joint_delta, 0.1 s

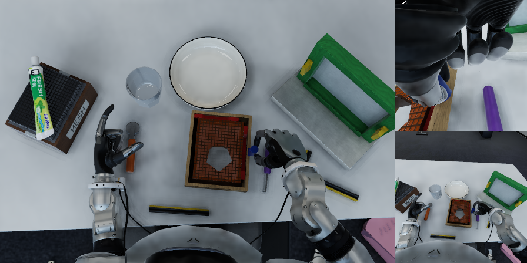R joints 6 -53 21 -41 -20 42 27, 252 -122 73, -1 63 -78, -100 3 4, 16, tips 8 -78 134, 6 -107 134, 13 -74 87, 27 -78 83, 40 -81 75. L joints 20 3 5 1 -8 -18 -8, 286 148 91, 59 -76 26, 80 60 -5, 85, tips -15 44 135, -16 150 126, 5 79 82, 19 82 79, 34 82 75. Camera 61 -6 947, 25 1 -97, 4 -100 0

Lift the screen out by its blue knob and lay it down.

R515529544567480424441484t500500500
